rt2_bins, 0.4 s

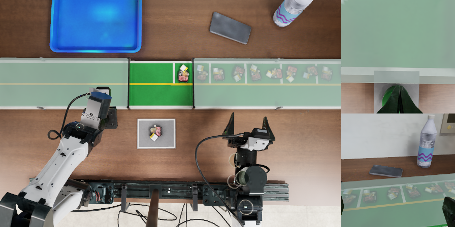R 248 -265 191, 99 -11 -11, -12 -99 -2, 93. L 277 185 59, 39 0 -92, 2 -100 1, 0. Camera 157 -17 998, 12 -2 -99, 2 -100 2

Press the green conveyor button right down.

0 128 128 128 128 128 128 0 129 128 128 128 128 128 255
